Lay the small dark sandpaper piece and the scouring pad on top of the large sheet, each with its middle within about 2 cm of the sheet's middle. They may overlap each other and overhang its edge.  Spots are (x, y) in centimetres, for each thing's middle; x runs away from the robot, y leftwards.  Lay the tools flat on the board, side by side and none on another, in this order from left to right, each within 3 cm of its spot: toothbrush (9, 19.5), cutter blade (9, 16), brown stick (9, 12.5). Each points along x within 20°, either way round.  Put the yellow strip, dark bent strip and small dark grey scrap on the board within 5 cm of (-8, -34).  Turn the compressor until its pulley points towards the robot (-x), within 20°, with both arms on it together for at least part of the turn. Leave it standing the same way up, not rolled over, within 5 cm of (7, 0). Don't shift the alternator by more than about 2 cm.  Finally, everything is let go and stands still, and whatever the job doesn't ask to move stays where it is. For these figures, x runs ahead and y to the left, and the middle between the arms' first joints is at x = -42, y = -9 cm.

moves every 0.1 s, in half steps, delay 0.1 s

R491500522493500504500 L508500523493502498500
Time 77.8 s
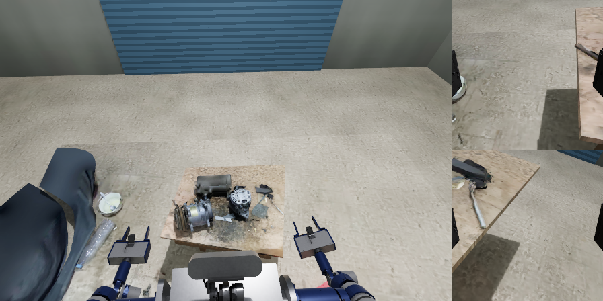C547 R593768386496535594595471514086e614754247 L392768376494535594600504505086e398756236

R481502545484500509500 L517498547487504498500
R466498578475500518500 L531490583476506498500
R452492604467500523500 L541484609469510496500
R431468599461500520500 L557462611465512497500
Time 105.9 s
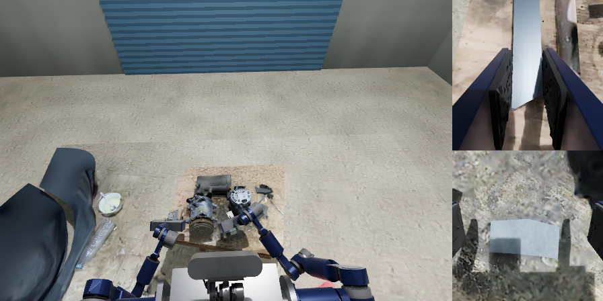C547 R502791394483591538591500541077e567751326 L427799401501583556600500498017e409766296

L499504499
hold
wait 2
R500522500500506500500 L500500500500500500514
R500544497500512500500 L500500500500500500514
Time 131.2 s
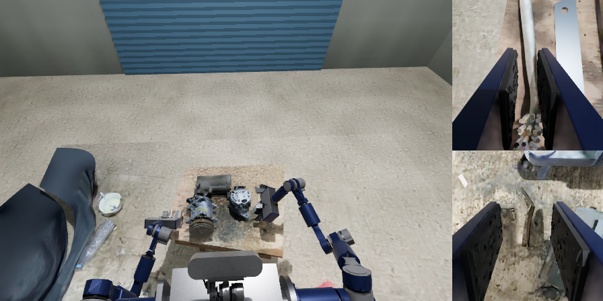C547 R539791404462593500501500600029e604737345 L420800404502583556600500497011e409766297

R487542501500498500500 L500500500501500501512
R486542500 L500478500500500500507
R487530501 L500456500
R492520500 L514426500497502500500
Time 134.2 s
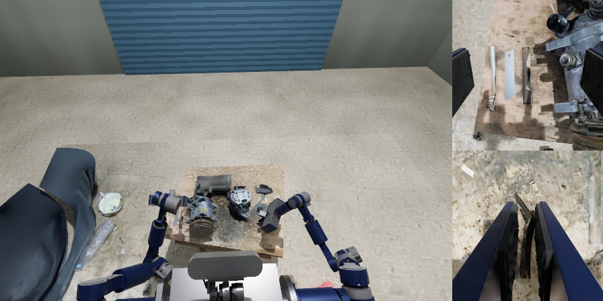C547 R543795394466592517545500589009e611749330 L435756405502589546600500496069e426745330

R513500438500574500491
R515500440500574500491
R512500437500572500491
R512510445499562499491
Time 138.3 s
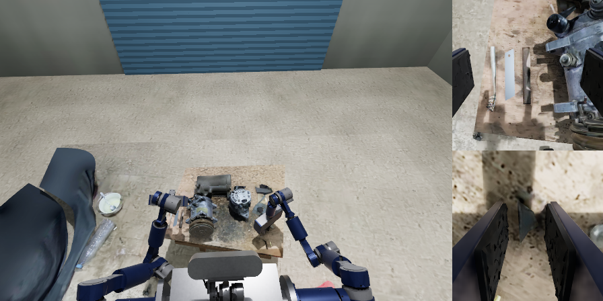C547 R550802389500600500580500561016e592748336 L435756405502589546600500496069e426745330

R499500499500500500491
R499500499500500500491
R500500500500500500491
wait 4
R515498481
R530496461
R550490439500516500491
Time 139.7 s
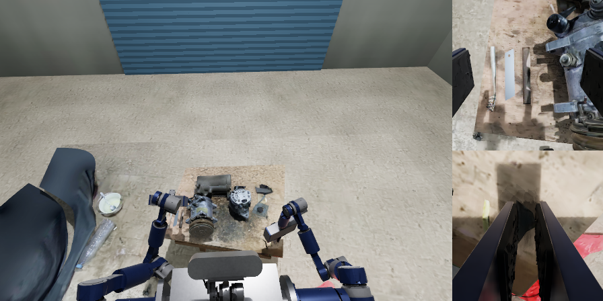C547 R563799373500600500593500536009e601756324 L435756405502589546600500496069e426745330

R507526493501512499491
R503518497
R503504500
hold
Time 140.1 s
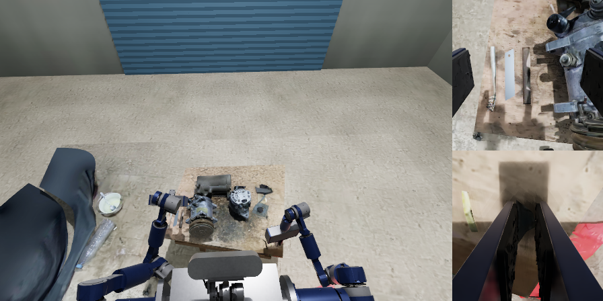C547 R564802371500600500597500526009e601758320 L435756405502589546600500496069e426745330

hold
R500500500500500500533
R500498500500500500533
R500480503500500500519
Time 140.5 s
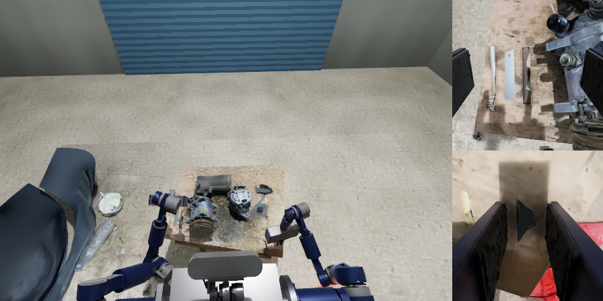C547 R564802371500600500597500526032e601758320 L435756405502589546600500496069e426745330

R500462503
R495434515507502502500
R489412529514502503500
R483404546521502505500
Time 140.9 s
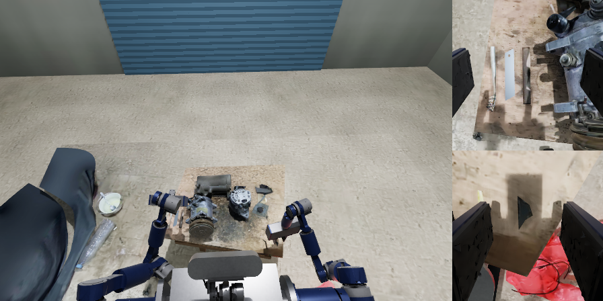C547 R564792373500600503597499525041e599756325 L435756405502589546600500496069e426745330

R478404559528502507500
R477404563529502508500
R477404563528502507500
R478410559527502505500
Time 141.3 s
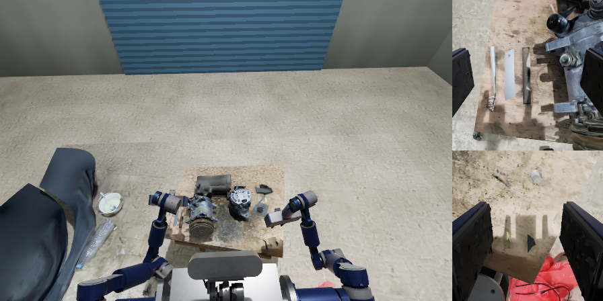C547 R559771385495597523597500524041e596750334 L435756405502589546600500496069e426745330

R481416553525502507500
R487438539518502505500
R491460525511502503500
R495480513
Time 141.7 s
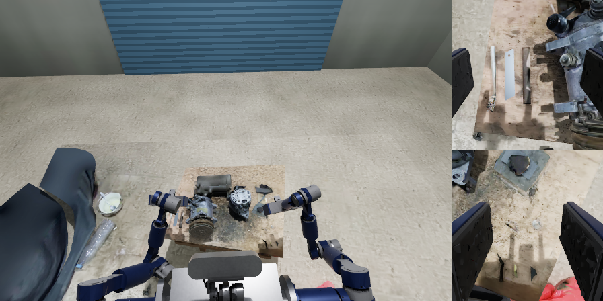C547 R556756395492592538598500522041e592744341 L435756405502589546600500496069e426745330

R498494504
hold
hold
hold
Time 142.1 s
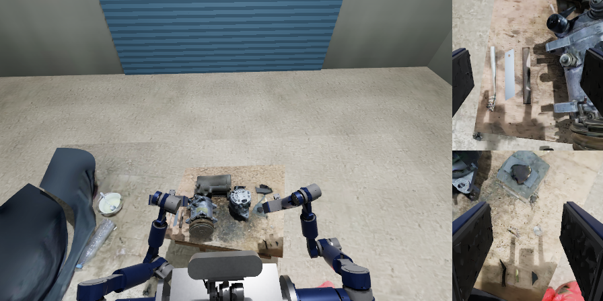C547 R555754396491592539598500522041e592743342 L435756405502589546600500496069e426745330

hold
hold
hold
hold
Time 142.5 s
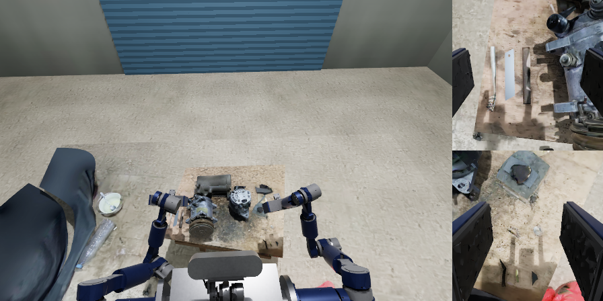C547 R555754396491592539598500522041e592743342 L435756405502589546600500496069e426745330

hold
hold
hold
hold
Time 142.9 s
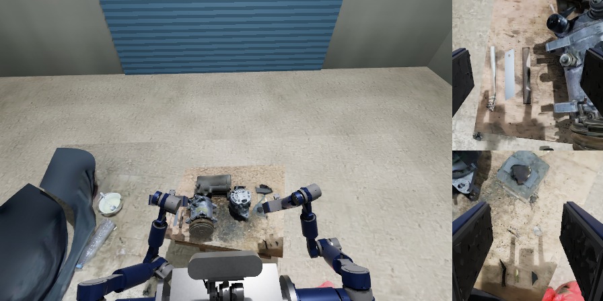C547 R555754396491592539598500522041e592743342 L435756405502589546600500496069e426745330

hold
hold
hold
hold
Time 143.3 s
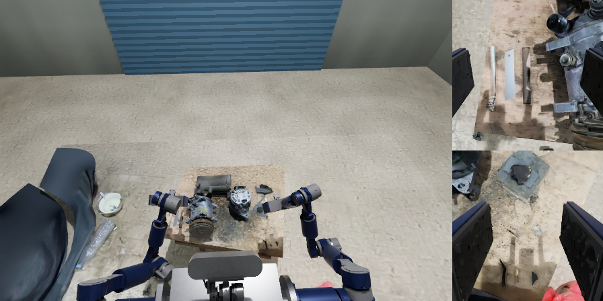C547 R555754396491592539598500522041e592743342 L435756405502589546600500496069e426745330

done
